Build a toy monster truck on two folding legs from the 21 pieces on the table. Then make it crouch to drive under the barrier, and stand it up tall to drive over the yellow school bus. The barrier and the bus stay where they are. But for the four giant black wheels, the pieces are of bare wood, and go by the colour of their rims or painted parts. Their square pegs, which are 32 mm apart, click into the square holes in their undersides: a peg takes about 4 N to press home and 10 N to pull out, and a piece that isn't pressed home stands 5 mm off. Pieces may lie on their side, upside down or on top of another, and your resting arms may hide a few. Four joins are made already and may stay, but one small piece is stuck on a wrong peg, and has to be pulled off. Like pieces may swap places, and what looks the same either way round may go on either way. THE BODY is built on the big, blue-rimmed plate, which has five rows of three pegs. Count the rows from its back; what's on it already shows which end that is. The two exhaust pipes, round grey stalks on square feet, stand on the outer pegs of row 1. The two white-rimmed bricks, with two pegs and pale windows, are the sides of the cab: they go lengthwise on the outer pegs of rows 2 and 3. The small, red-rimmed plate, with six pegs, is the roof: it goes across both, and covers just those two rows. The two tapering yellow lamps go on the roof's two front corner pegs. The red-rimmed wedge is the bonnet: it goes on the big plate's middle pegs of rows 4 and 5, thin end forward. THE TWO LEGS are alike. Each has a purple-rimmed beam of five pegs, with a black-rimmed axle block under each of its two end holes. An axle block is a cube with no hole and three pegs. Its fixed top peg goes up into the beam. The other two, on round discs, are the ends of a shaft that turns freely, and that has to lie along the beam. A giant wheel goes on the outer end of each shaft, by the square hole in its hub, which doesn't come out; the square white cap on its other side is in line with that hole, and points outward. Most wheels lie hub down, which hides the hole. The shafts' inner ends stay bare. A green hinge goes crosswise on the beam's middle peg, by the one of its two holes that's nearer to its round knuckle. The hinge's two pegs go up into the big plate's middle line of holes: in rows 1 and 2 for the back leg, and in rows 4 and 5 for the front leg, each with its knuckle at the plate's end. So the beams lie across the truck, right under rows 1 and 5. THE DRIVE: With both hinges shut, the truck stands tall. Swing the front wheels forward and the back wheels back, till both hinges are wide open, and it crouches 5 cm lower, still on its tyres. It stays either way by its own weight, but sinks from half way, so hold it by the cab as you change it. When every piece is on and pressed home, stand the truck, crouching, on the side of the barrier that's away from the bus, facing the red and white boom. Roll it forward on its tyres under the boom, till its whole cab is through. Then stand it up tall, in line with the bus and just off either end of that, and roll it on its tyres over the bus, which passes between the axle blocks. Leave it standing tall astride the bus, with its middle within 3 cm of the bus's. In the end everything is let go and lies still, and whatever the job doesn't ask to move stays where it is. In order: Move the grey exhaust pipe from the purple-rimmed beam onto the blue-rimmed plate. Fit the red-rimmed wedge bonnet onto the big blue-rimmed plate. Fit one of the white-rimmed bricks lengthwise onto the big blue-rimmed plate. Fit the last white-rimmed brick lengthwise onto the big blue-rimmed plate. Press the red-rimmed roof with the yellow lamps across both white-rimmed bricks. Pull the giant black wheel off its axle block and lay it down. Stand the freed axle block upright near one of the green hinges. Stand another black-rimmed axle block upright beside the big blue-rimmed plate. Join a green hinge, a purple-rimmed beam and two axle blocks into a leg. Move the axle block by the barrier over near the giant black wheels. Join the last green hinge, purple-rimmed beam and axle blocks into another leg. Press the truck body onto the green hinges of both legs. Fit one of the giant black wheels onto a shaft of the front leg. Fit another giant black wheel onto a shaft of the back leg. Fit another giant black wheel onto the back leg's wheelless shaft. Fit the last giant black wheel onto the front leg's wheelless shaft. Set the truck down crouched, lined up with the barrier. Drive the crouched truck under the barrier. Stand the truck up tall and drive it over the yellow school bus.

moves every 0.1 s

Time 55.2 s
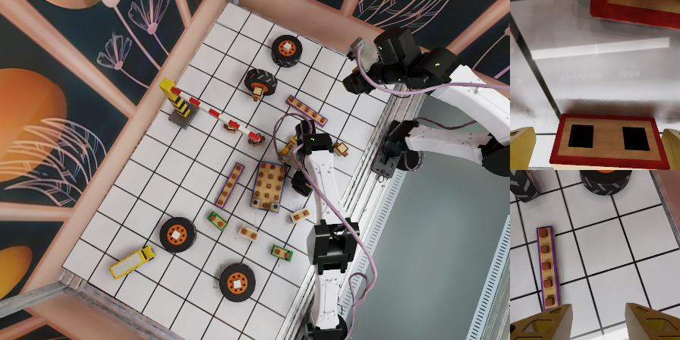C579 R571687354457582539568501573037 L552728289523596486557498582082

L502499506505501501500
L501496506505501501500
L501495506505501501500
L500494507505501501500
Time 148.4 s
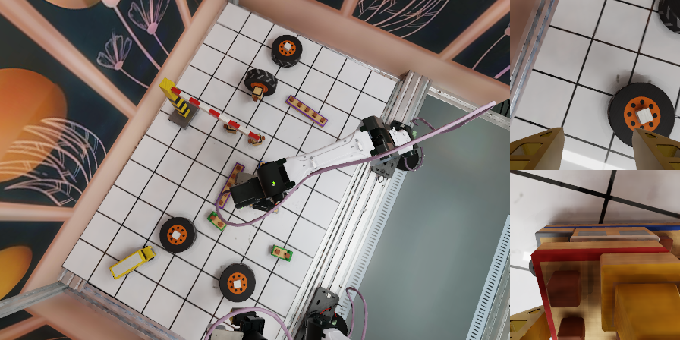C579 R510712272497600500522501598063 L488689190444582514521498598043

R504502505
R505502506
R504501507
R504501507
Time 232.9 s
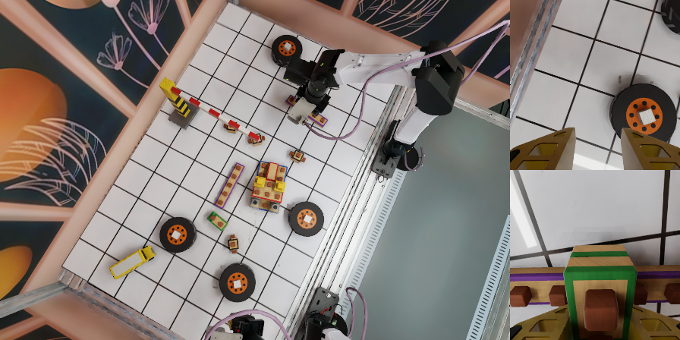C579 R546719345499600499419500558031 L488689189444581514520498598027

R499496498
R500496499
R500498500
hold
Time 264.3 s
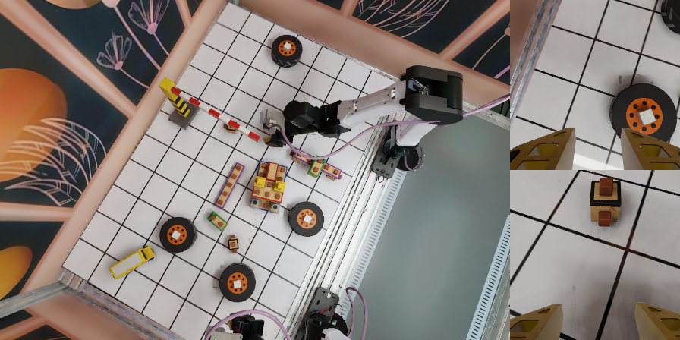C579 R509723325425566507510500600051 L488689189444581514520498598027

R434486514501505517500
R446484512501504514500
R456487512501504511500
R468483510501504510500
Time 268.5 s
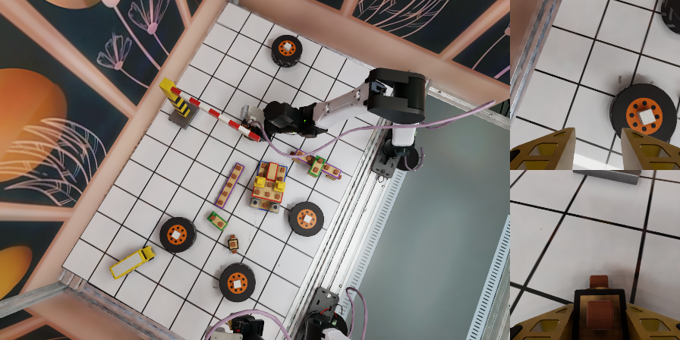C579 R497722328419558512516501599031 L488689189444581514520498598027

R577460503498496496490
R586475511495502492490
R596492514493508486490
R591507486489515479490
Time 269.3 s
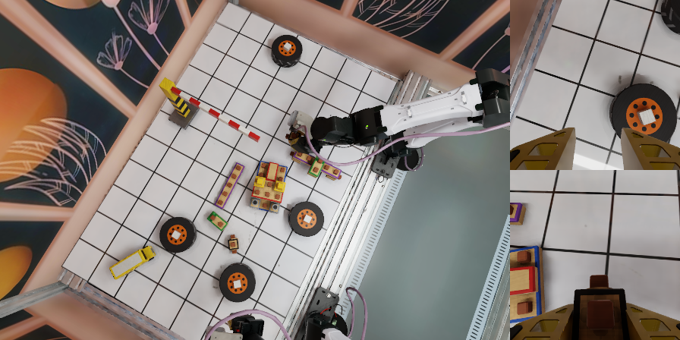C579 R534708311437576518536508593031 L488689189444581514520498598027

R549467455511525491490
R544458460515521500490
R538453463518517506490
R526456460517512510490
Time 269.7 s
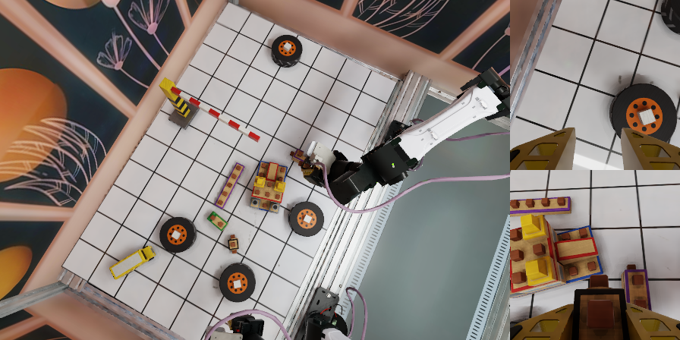C579 R541693286436571528544505590031 L488689189444581514520498598027

R516457456516508513490
R502468450513505512490
R492477445511502512490
R479496446509501508490
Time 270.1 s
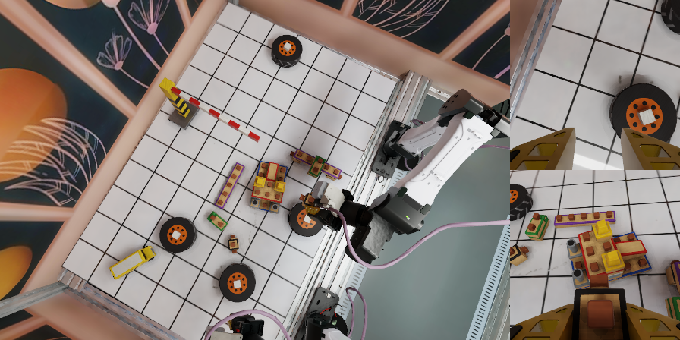C579 R538685260426561530543509590031 L488689189444581514520498598027

R472510447507500505490
R467526453507500502490
R465534455506500501490
R466542459505500501490
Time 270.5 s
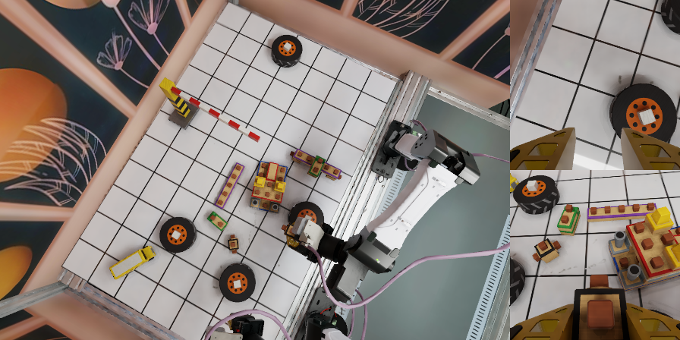C579 R526695241425559531543508590031 L488689189444581514520498598027

R467546463505500501490
R473548472505500501490
R477548479505500501490
R486545490505500501490
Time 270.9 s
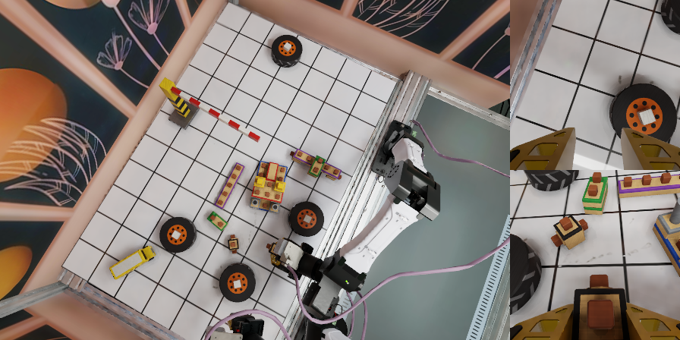C579 R517713229425559530543509590031 L488689189444581514520498598027

R491541497505500501490
R497533506507500499490
R502529513510500497490
R504521516511500497490
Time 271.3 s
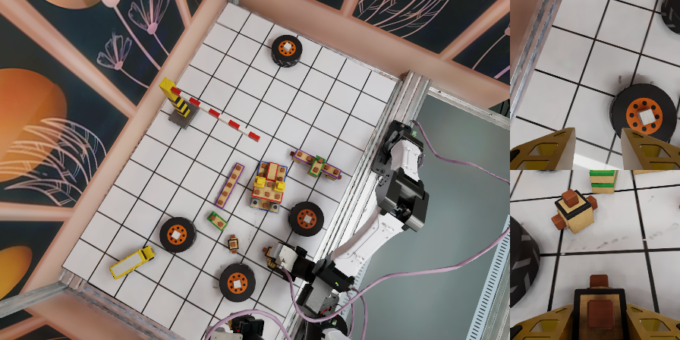C579 R515723226424558529543511590031 L488689189444581514520498598027

R505515517511500497490
R506511518511500497490
R506510518511500497490
R507510519512500496490
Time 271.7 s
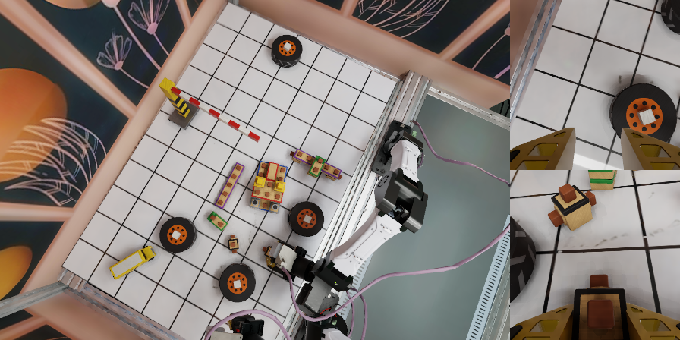C579 R515724226424558530543510590031 L488689189444581514520498598027

R505508516510500496490
R504504512508500497490
R504503509506500498490
R504503506504500498490
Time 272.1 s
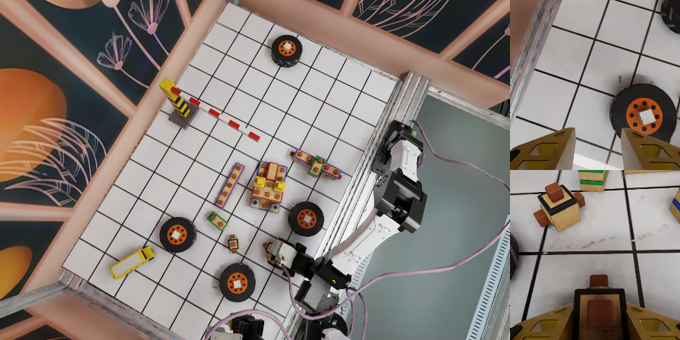C579 R516725229425557534543504590031 L488689189444581514520498598027

R503502503
hold
hold
hold
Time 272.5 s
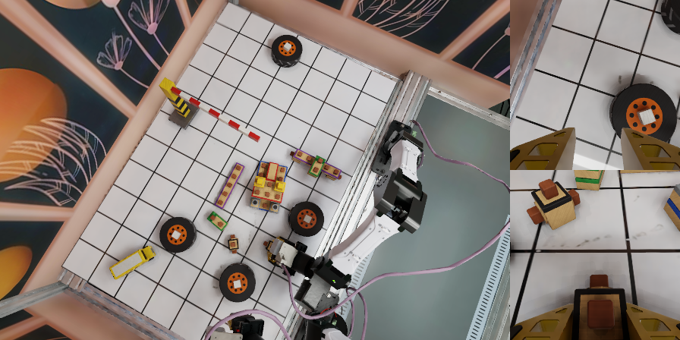C579 R516726230425557535543502590031 L488689189444581514520498598027

hold
hold
R501500499500500500518
R501499499500500500518
R501499499500500500513
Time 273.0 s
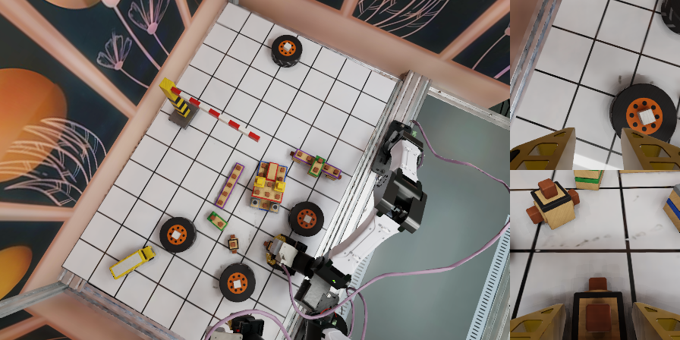C579 R516726230426557535543502590047 L488689189444581514520498598027

hold
R504485504503499497500
R508471509506499495500
R503448508506499493500 L497498511499503493524
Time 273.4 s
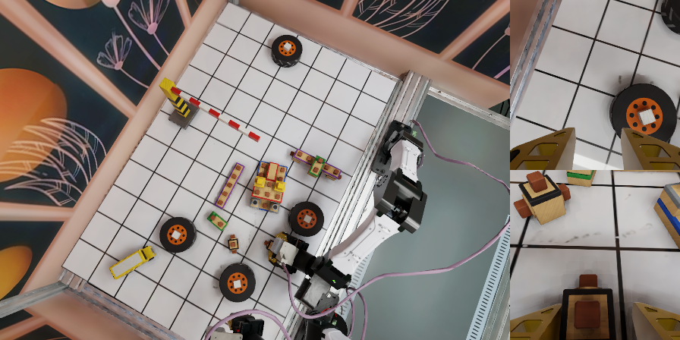C579 R518726233428558538543494590047 L488689190444582514521498598032

R495425502503499494500 L494496522499506486524
R485408507498500495500 L483492540497511481513
R482407522497501494500 L476491551496513478500
R484418544497502491500 L477498561494514478500
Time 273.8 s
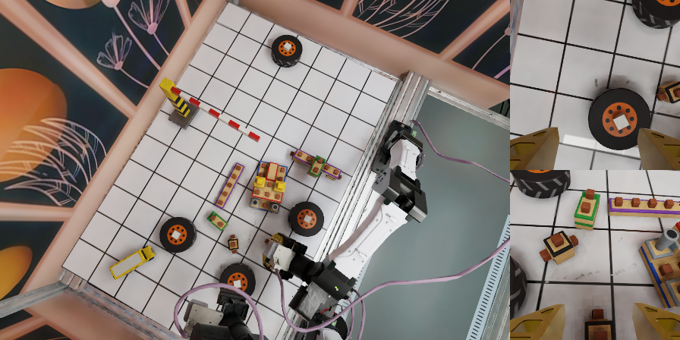C579 R512705234430559540544491589047 L479686204461590518534496594050

R485423555496503490500 L480503565493514479500
R490428562494503490500 L488515566492513479500
R493432562493502491500 L493523565490512479500
R498439564492501492500 L500532563489512481500
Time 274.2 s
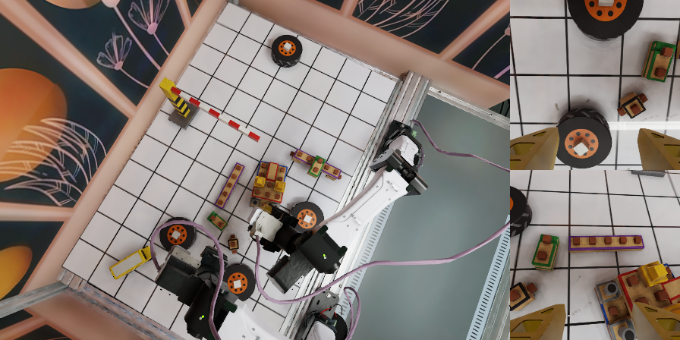C579 R505691252439565546550487586047 L472689225479596518549495587050

R500443565491500493500 L505538562489511482500
R504448566490500494500 L508542555490510486500
R508454568490500494500 L509545549491509488500
R513462567490499494500 L509544537492506491500
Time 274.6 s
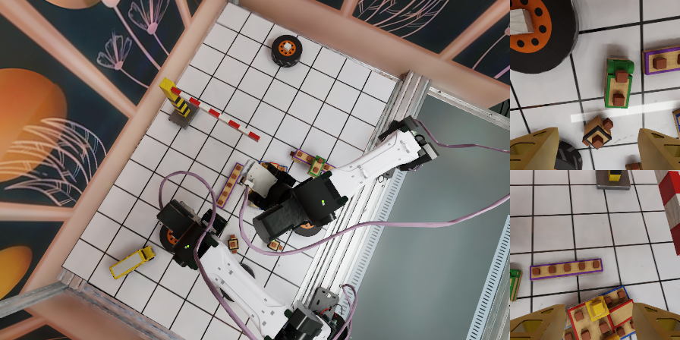C579 R503676280448571547556487582047 L471703249493599512562494578050

R515467565489499495500 L507542530494505494500
R521470564489498496500 L509537513494502494500
R524471563489497498500 L508533503495501495500
R530474561489497499500 L505522498496499496500
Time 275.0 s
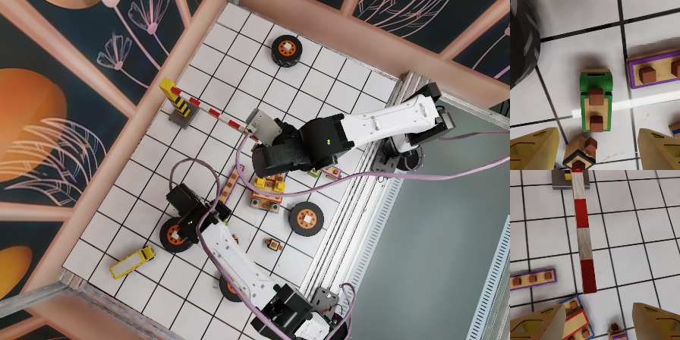C579 R507671303457577546559485579047 L474712255498600509565495576050

R532475559488496501500 L506518495496499496500
R535479554488496504500 L506515494496499496500
R536481551489495506500 L506515494495499496500
R540484546490494508500 L507515494495499496500
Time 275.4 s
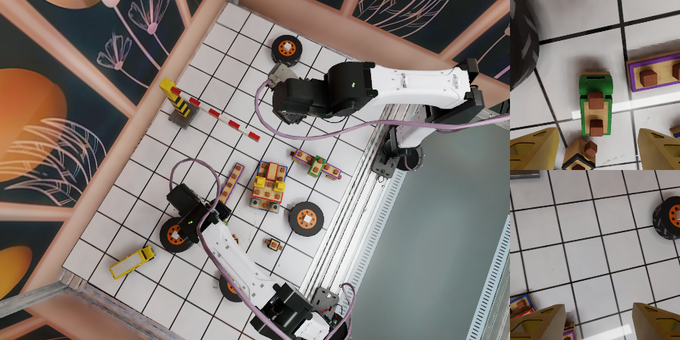C579 R523669330467584543563486577047 L473713255498600509565495576050

R541485543491494510500 L506514494495499496500
R545490537492493512500 L506513493496499496500
R546492533493493514500 L504509495497499497500
R547498526496492515500 L503504497
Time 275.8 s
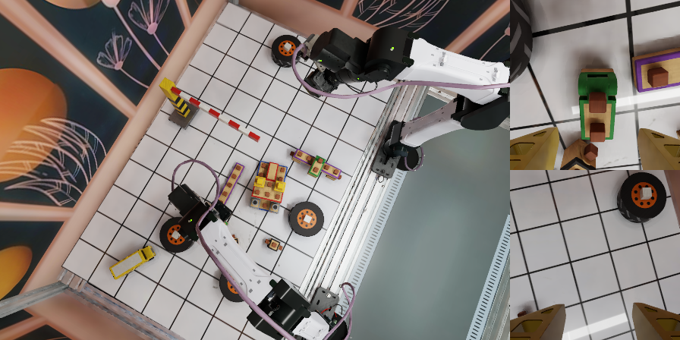C579 R545672347469587538566491574047 L474716254501600506564495576050

R546500523498492517500
R540505515500492517500
R534508511502493518500
R521510506504493518500
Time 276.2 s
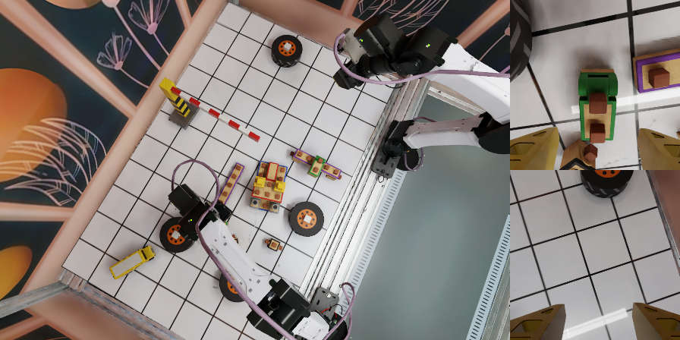C579 R566681355469587537570495571047 L474716254501600506564495577050

R514510504506493517500
R504508502505495514500
R500508500504496512500
R491498500504496512500
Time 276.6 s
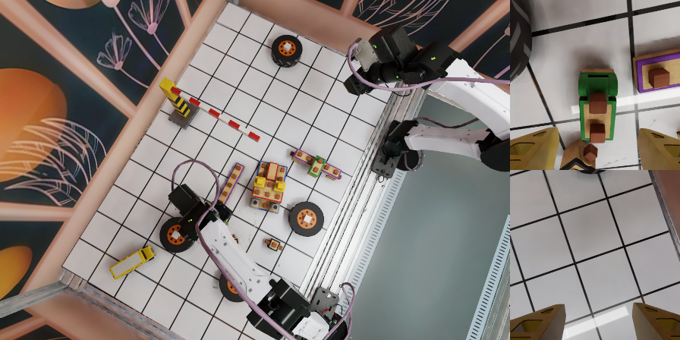C579 R575690355469588537571496570047 L474716254501600506564495577050

R487490501505495513500
R482482502506495513500
R482482502506495513500
R483483502505495513500
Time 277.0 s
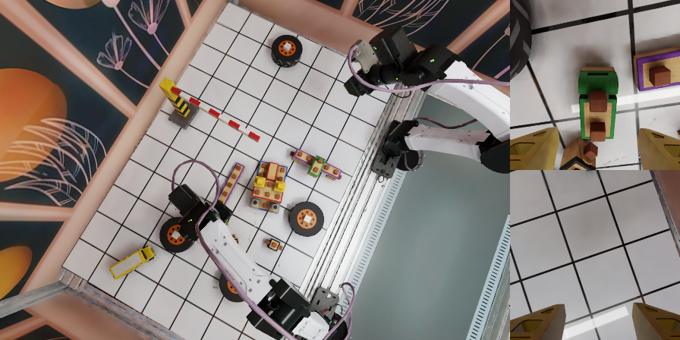C579 R575691355468587537571496570047 L475716254501600505564495577050

R484483502505496512500
R486485501504496511500
R489490501502497508500
R492495500501498505500
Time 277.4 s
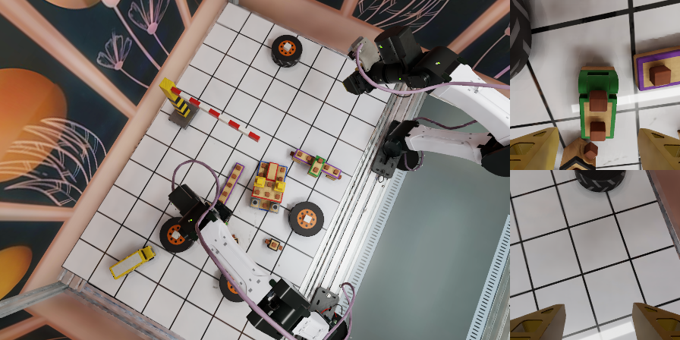C579 R572687355459582539569500572047 L475716254501600505564495577050

R496498500
hold
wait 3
L497507502501500502500
L495515504
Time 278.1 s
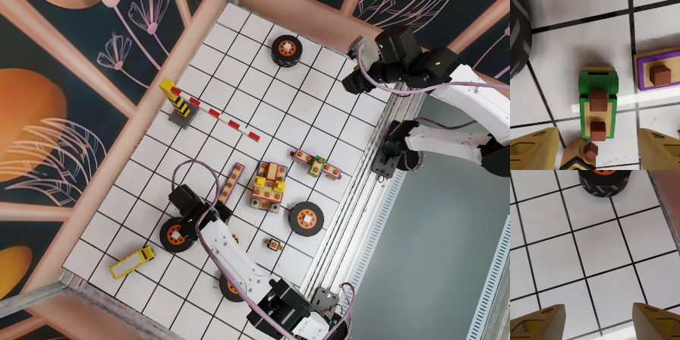C579 R571687355457581539568501573047 L475716254501600505564495577050

L495522504
L496527504
L498530502
L498528502
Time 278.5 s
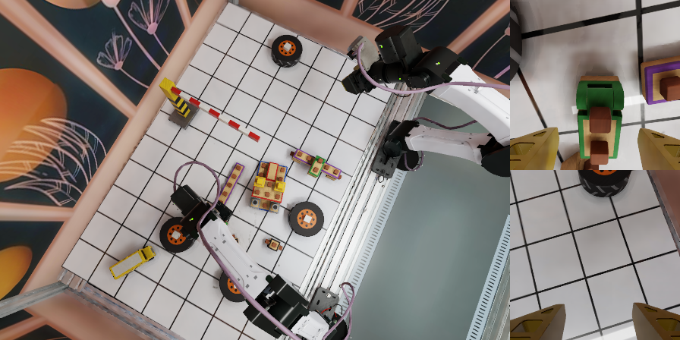C579 R571687355457581539568501573047 L474722254501600505564496577050

L499523502500500501500
L499519502
L499514502
L500511501
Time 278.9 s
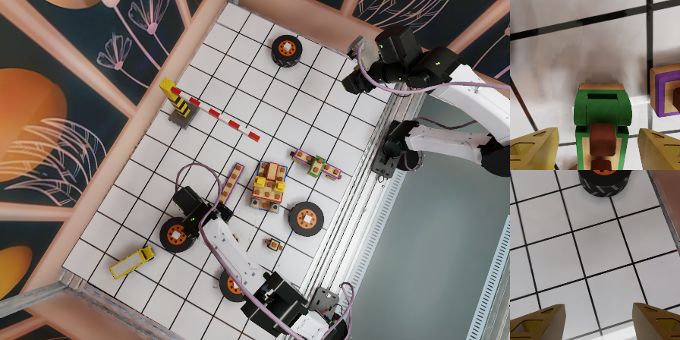C579 R571687355457581539568501573047 L474725253501600504564496577050

L500509502
L500509502
L500509502
L500508501
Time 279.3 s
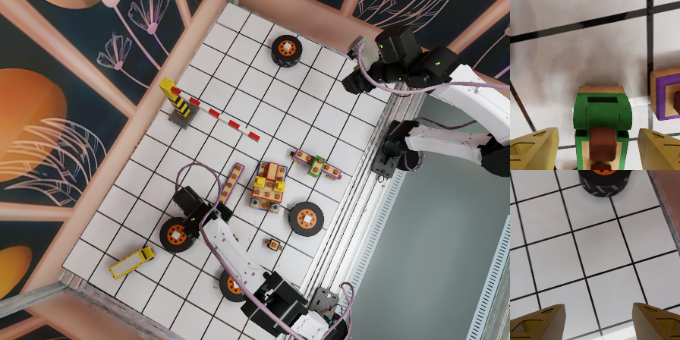C579 R571687355457581539568501573047 L474726254500600505564496577050

L501507501
L500505501
L500503501
hold
